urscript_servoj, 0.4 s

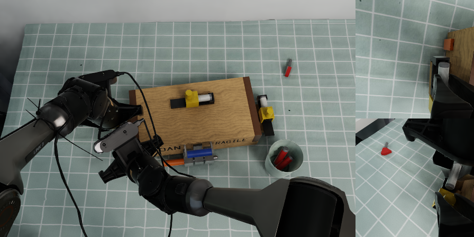R joints 73 116 -70 -84 25 103, 259 149 73, 61 46 -65, 60 -80 0, 15. L joints -24 99 -58 -2 41 -32, 318 159 62, 19 -9 -98, 11 -99 11, 14. Camera 3 0 849, 38 3 -93, 0 -100 -3
servoj([1.2728, 2.0276, -1.2179, -1.4650, 0.4309, 1.7945]) # right
rq_move(217) # right
servoj([-0.4124, 1.7312, -1.0186, -0.0356, 0.7233, -0.5525]) # left
rq_move(219) # left

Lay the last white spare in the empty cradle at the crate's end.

rq_move(255) # right
servoj([-0.4032, 1.7379, -1.0058, -0.0449, 0.7028, -0.5558]) # left
rq_move(255) # left
